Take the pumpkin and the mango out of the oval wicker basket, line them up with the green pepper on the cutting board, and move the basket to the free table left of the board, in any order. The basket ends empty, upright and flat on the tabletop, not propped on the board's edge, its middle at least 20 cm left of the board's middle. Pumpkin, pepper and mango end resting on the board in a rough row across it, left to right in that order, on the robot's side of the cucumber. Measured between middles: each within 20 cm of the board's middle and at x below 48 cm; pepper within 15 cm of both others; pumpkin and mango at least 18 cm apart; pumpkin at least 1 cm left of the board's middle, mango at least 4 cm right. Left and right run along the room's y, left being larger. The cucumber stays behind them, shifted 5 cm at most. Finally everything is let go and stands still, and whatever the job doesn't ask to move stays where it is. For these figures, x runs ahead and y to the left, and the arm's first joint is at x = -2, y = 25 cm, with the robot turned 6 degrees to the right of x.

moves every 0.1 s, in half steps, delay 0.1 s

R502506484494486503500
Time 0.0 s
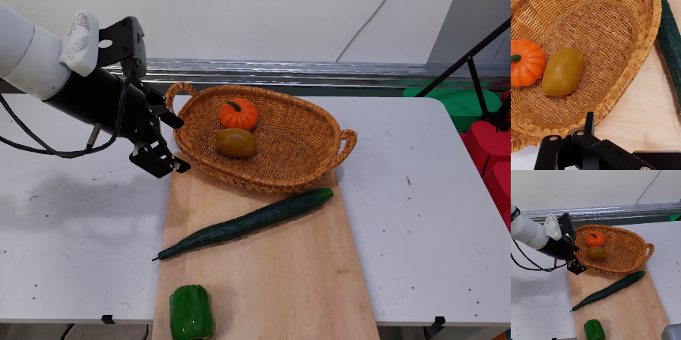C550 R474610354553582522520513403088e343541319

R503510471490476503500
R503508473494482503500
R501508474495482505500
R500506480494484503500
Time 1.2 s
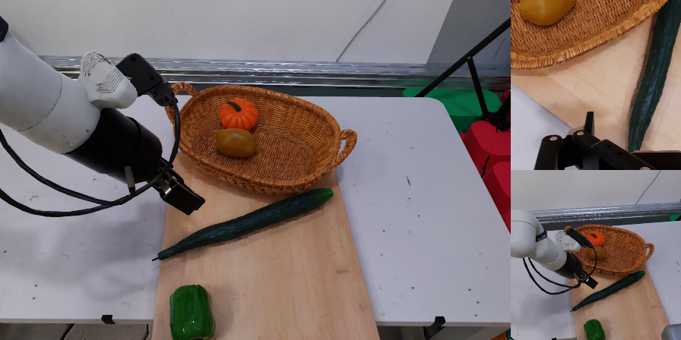C550 R476616336535590527566497425088e362516310

R503514457489468507500
R503514459489468505500
R503512459487468506500
R503512457487466506500
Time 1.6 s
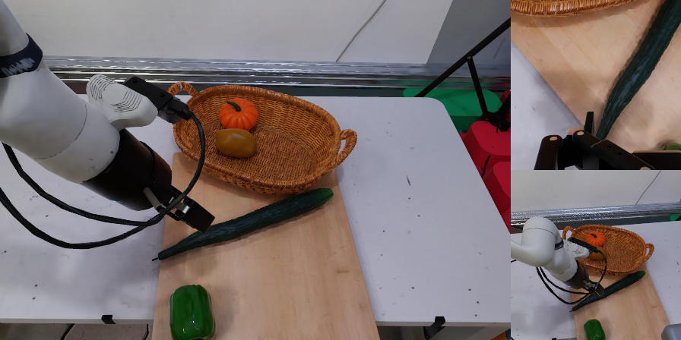C550 R476620327525594525582493444088e375505304

R505512459489466505500
R503514459489468505500
R505514459487468506500
R505514457487466506500
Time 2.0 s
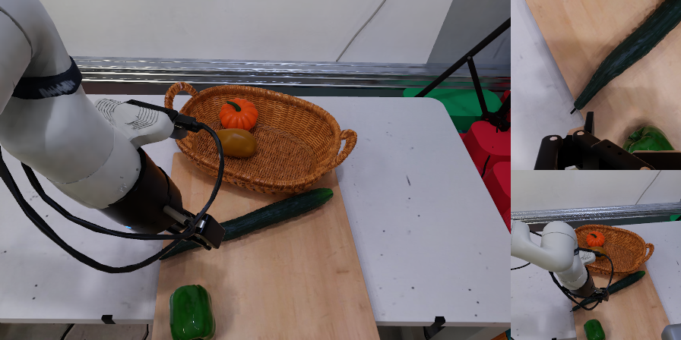C550 R476623318516597520594492467088e387498298

R505514457487466506500
R503514457487468506500
R503514459487468506500
R503516459487466506500
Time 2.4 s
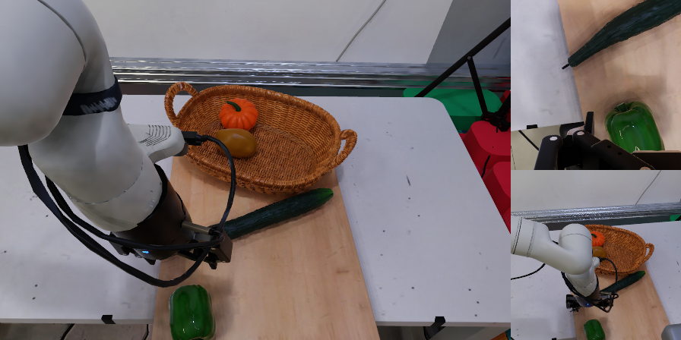C550 R477626309508599513599493492088e397494294

R503510475492480503500
R502508480494484503500
R503508475492480503500
R503508475492482503500
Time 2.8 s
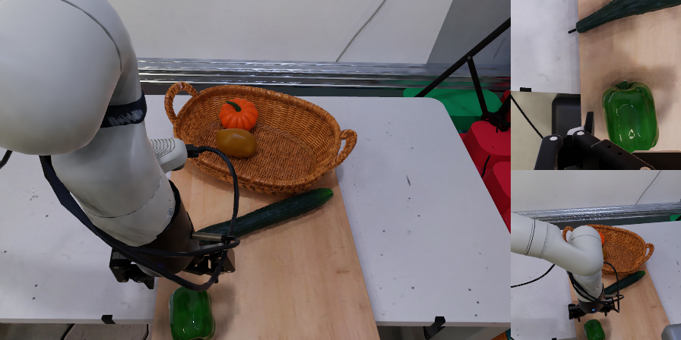C550 R477628303504600507599496510088e403493292

R502506486494488503500
R503504488496490502500
R503504488496490500500
R501504488496490500500
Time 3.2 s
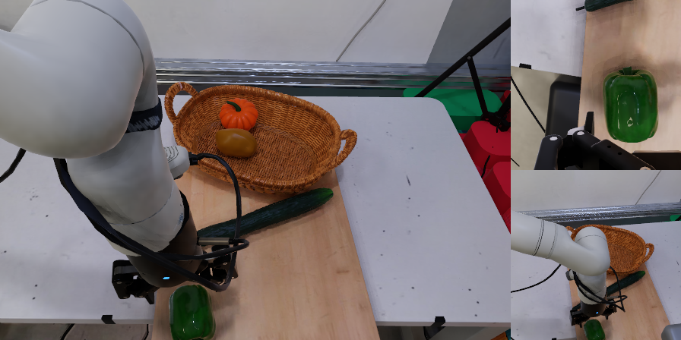C550 R478629299502600504598498519088e407492291

R501504490496490500500
R501504490496492502500
R503504490496492502500
R501504492496494500500
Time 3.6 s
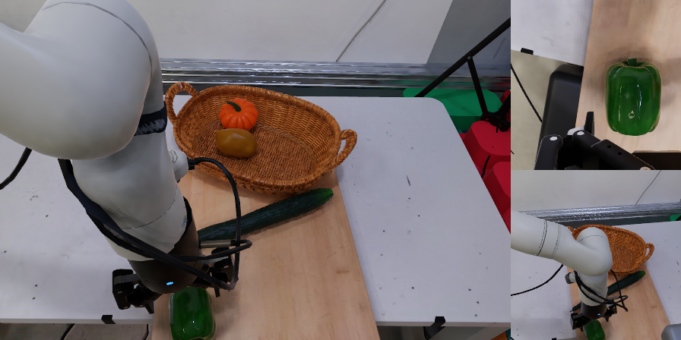C550 R478630297501600501597499526088e409492290

hold
hold
hold
hold
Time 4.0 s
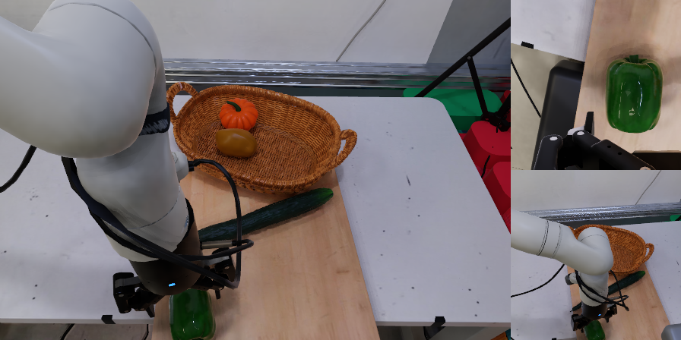C550 R478630296501600500596500527088e410492291

R500520500
R502542502500502500500
R498550502
R498542502
R498534502500502502500
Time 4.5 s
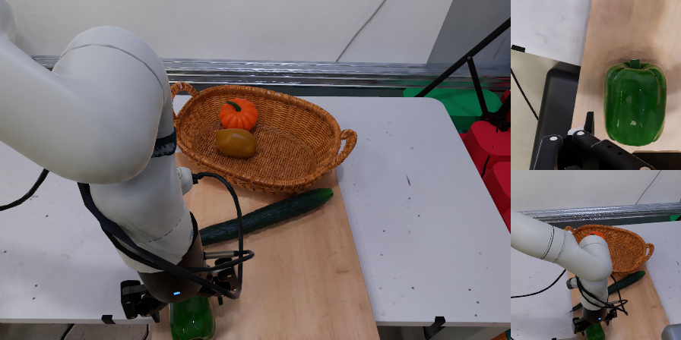C550 R478637297501600500596499527088e413493292

R500528500
R498522500
R498518500
R500514502500502500500
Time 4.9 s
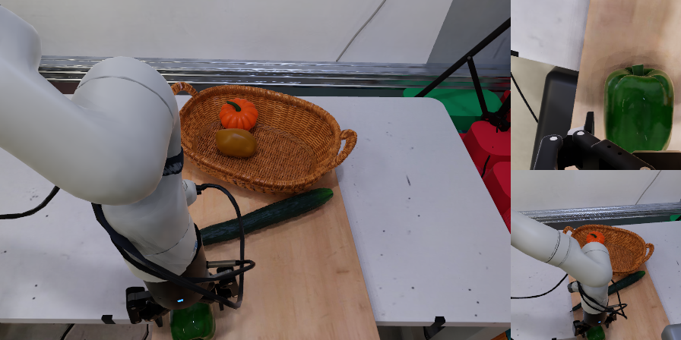C550 R478642297500600500597500526088e417494294

R500512502
R500512500
R498514500
R498512502
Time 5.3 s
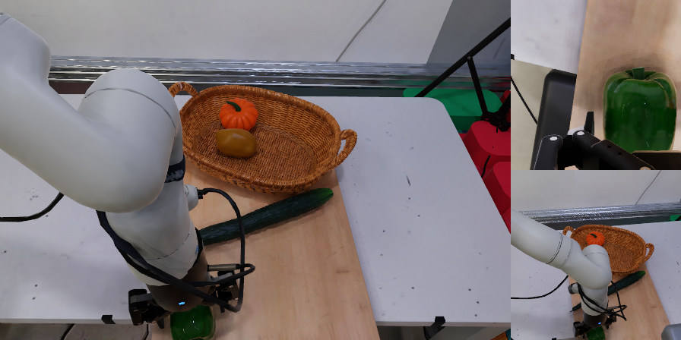C550 R479645297501600499597500525088e419494295

R498508502
hold
hold
hold
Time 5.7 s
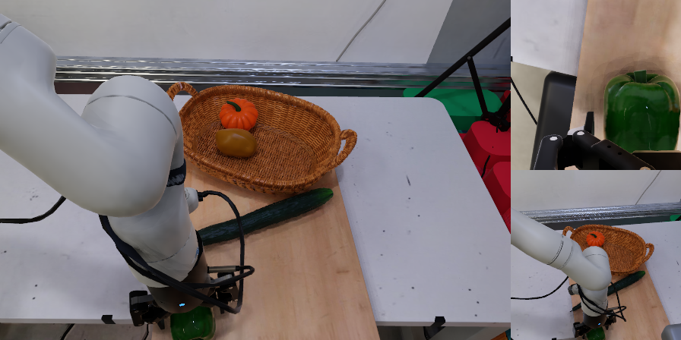C550 R478646297501600499597500525088e420494295

hold
R500500500500502500460
R500500500500502500460
R500500500500500500460
R500500498500500500460
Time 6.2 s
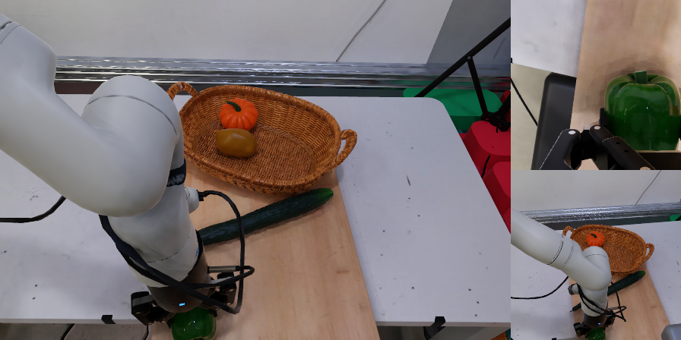C550 R478646297501600500597500525065e420494295

R500500498500500500460
R500500500500500500460
R502488500
R502476502
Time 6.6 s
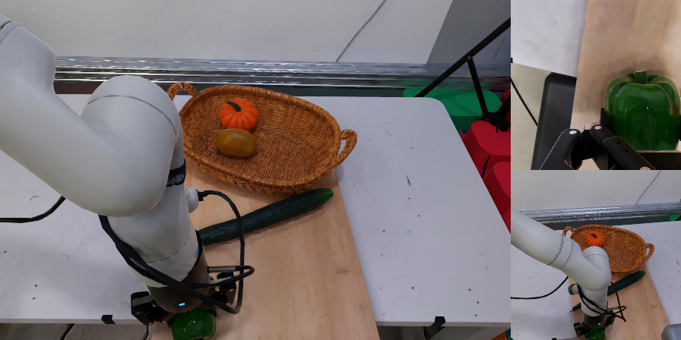C550 R478646297500600500597500525064e419494295

R511472507
R515476510
R513486506
R506494501
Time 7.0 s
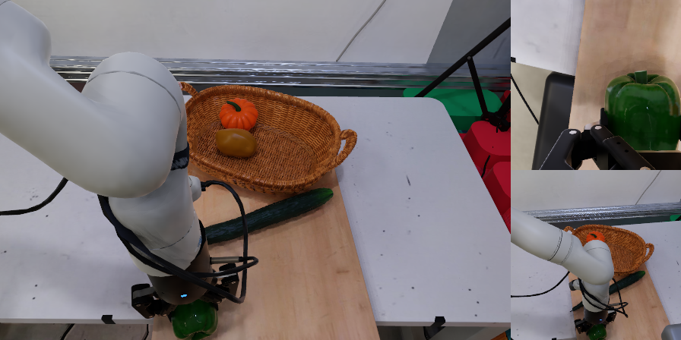C550 R479642298500600500597500525064e418494295

hold
hold
R518490514
R535482526
R549486536
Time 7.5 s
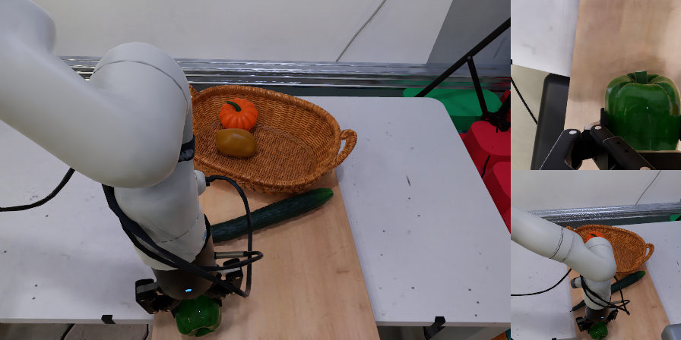C550 R481641299500600500597500524064e418494295

R551492542
R552498544
R552500544
R551504542
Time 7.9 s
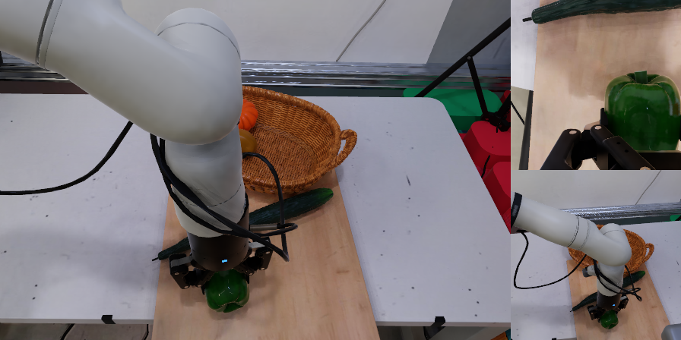C550 R492638308501600500597499524064e425497300

R549506540
R531506526
R525510521
R525512521
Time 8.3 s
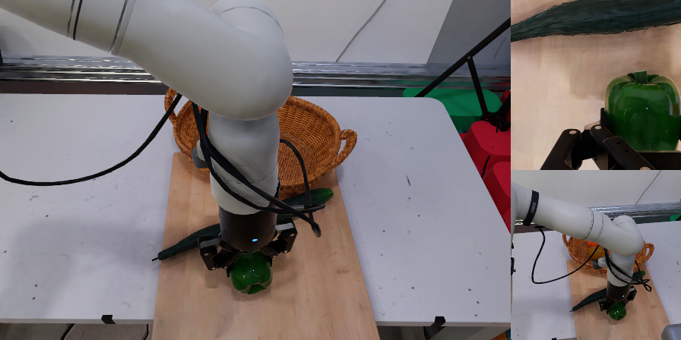C550 R500639315501600500597499525064e433501305

R525514521
R518512516
R511508509
R507510505
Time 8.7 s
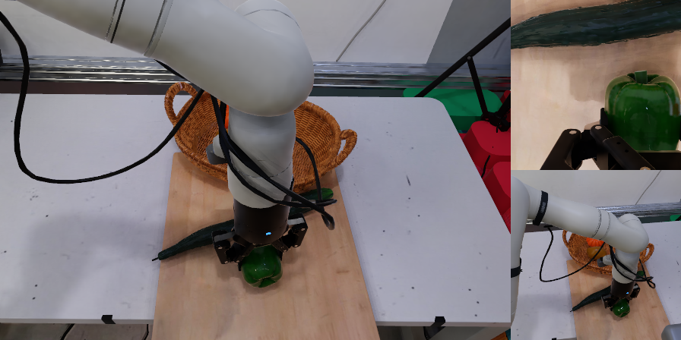C550 R504641318501600500597500525064e437503307

R505512505
R502514504
R502512504
R502512504
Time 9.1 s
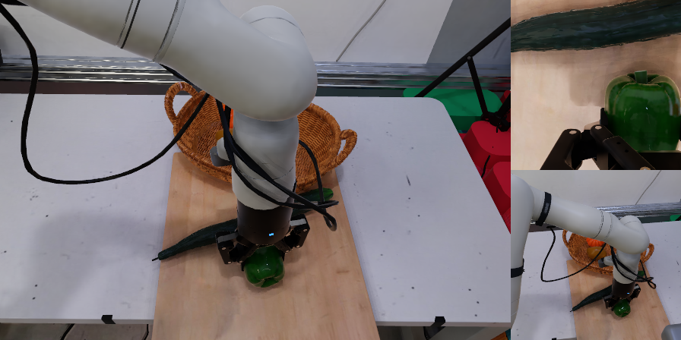C550 R505644319501600500597499525064e438504308

R502512504
R502512502
R500508502
R500504500
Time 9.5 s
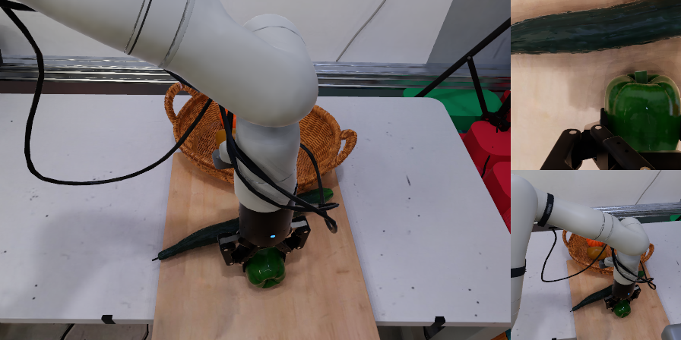C550 R506646320501600500597499525064e439505309

hold
hold
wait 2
R500500500500500500523
R500498500500500500523
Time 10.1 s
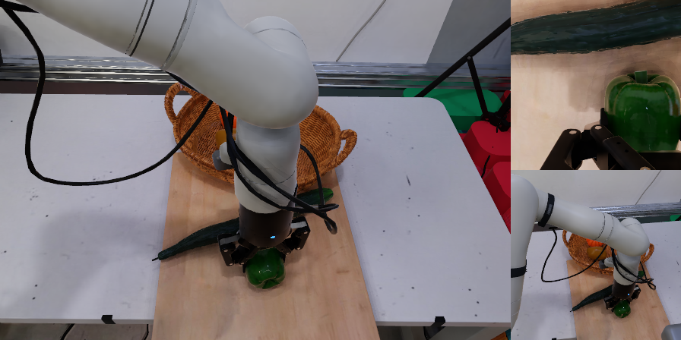C550 R506646320500600500597500525065e440505309

R500498500500500500519
hold
R500476500
R500452500
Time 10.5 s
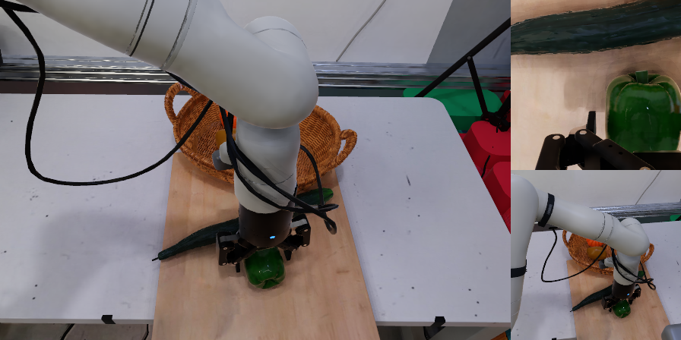C550 R506645320500600499597500525085e439504308

R501444510503488496500
R498448516507474491500
R484460534509470491500
R476468547509472491500
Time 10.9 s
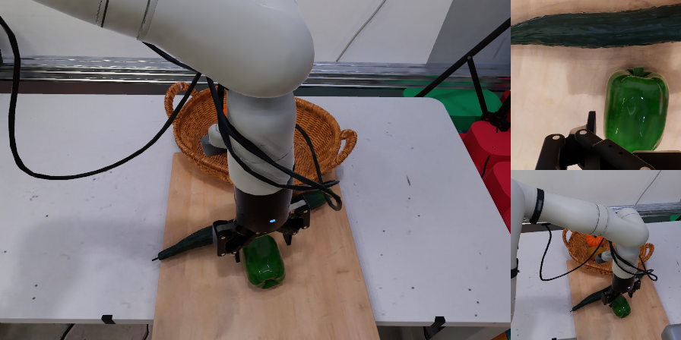C550 R505636322503600502593496536085e434501304

R471478556507472491500
R469482556507472491500
R467486558507470491500
R467484558507468491500
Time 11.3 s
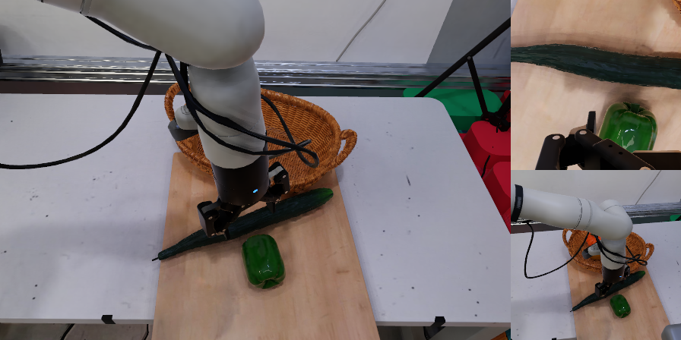C550 R499632333508599509583488554085e426497300

R469484558507468491500
R469484558509470491500
R469486558509470491500
R468486554507472491500
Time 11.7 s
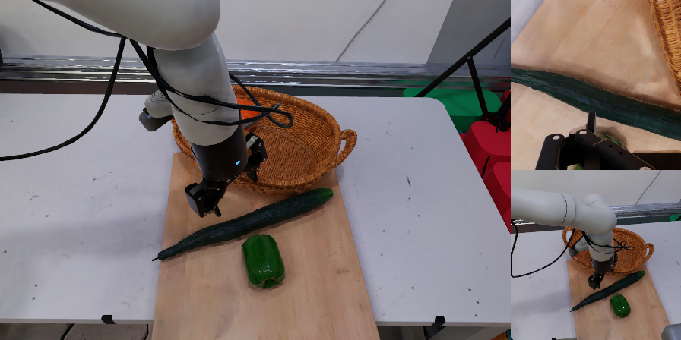C550 R493629345512598516568480571085e420495297

R480490535505482495500
R483492528503484496500
R484492530503484496500
R482492530503484496500
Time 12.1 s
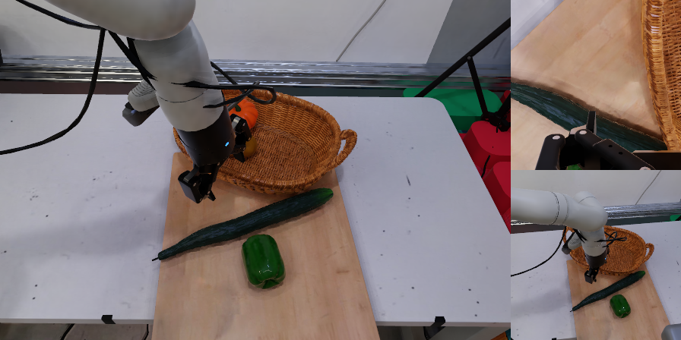C550 R489627352513597522556475579085e418494294

R487494524503488496500
R488496518504490498500
R490496515502492498500
R492496513502494498500
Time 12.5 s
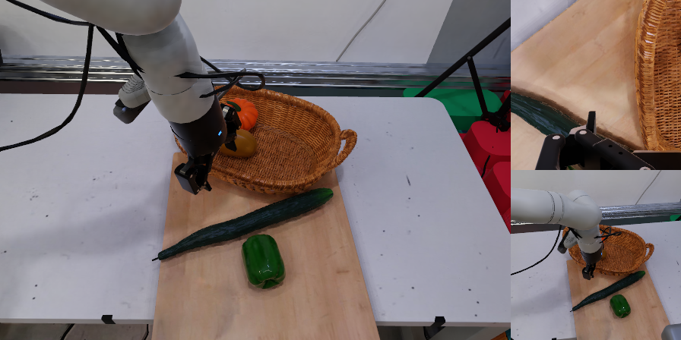C550 R486626357514596525548472583085e417493293

R494496513502494498500
R495496511502494500500
R495496511502494500500
R495496511502494498500
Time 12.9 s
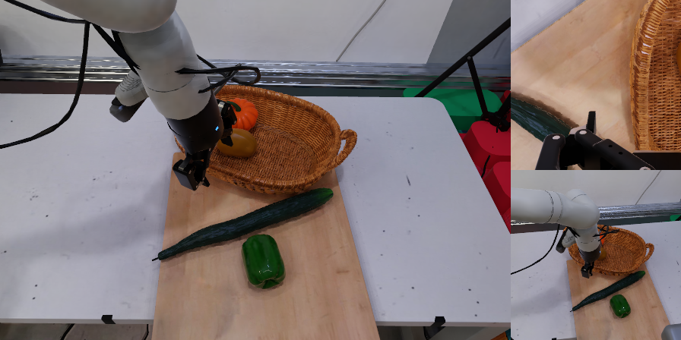C550 R485626359513596526544470585085e417493292

R497496506
hold
hold
hold
R503518506500500500460
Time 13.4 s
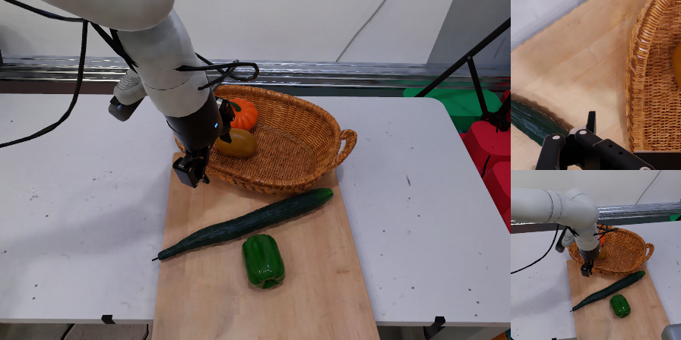C550 R485625360514595527542469585085e418493292

R507538511500500500460
R507548511500500502470
R505542509498500502489
R503532508
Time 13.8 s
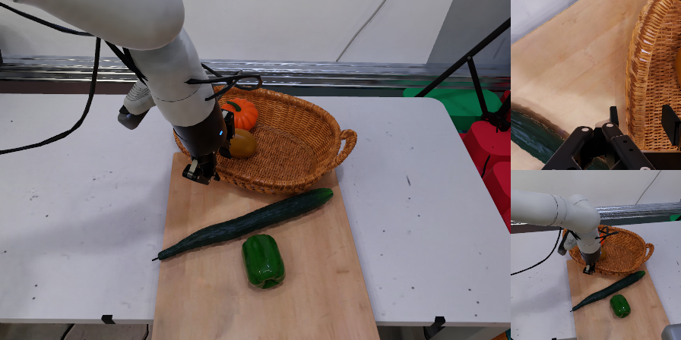C550 R486632362514595528542469585045e421494295

R503526508
R505520505
R502518504
R502516502
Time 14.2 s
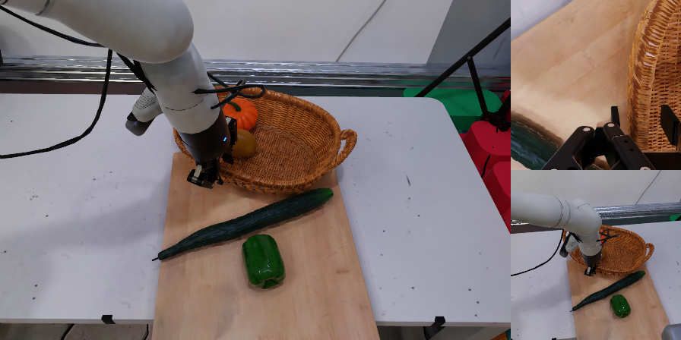C550 R487636364514595527542470585044e424496298

R500514502
R500512502
R500512504
R500512504
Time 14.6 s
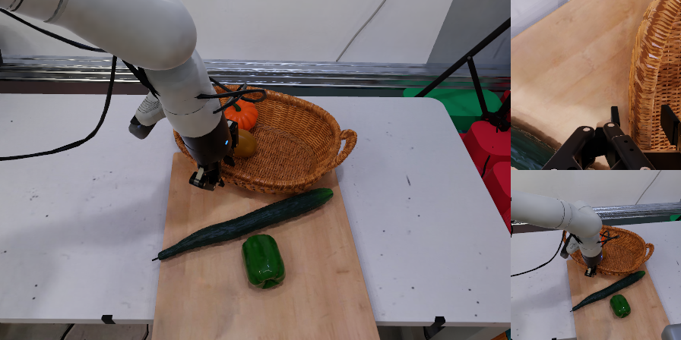C550 R488638364514595527542470585044e426496299

R500508502
R500504500
hold
hold
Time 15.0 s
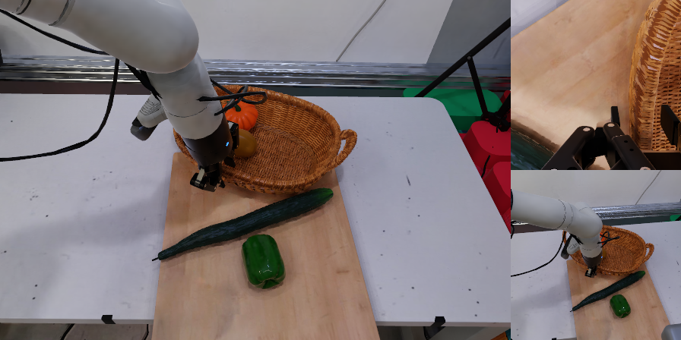C550 R488640364514595527542470585044e426497299

R500502500500500500460
R500500500500500500460
R500500500500500500468
R500500500500500500485
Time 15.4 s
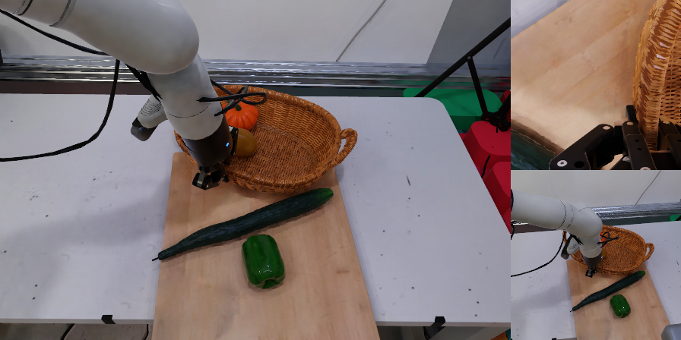C550 R488640364513595527542470586015e427497299

R500500500502500500485
R500500500502500500485
R498480500
R496464502
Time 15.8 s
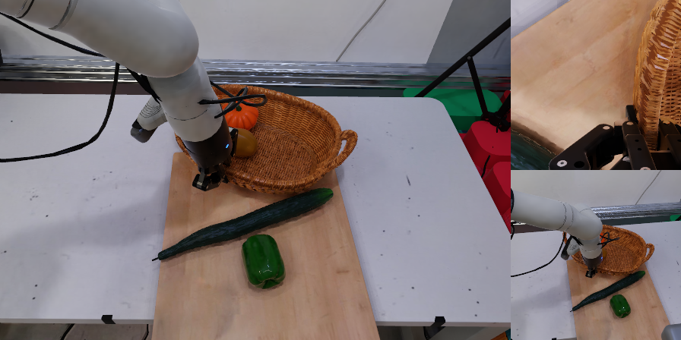C550 R487640364513595527542470585015e426497299

R493458505
R491460507502504498490
R493476505
R503486506
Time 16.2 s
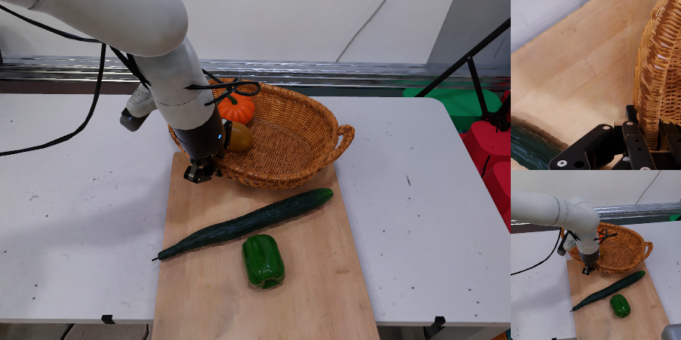C550 R485634364513596527544470585015e422495297

R504492503
R504494503
R504494503
R504494503
R504494503
R504494503
R502494504
R502496502
hold
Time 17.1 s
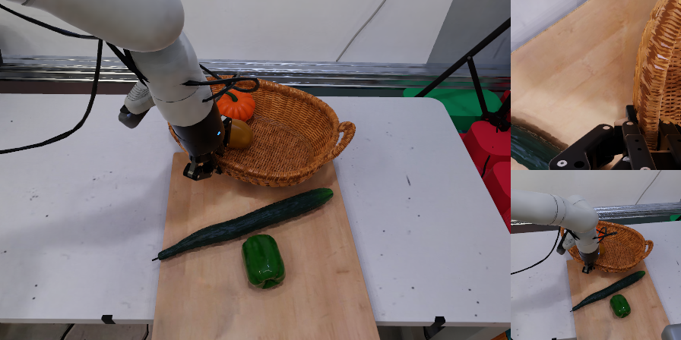C550 R485633364513595527544470585015e420495297

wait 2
R480490502500508498490
R460480505500516498490
R440482505500518498490
R434488504500518500490
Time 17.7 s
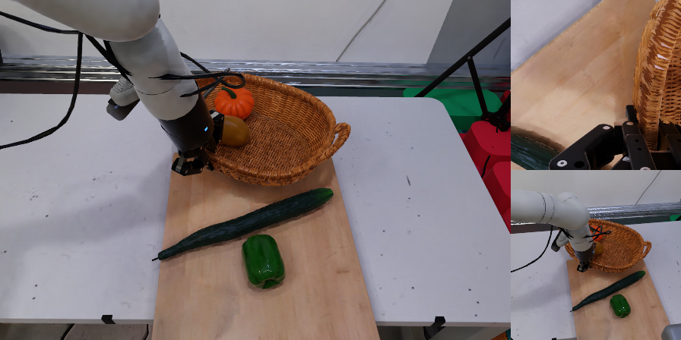C550 R480631365516595526550469581015e412495298

R428496503498516500490
R428498505498514498490
R426502505500516498490
R428502505500518498490
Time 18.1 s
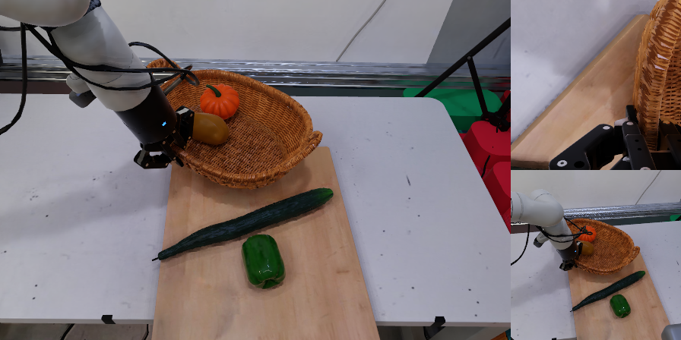C550 R466630366519595524561470573015e393498300

R430504503498518500490
R430504503498516500490
R430504503500518498490
R430504505500518498490
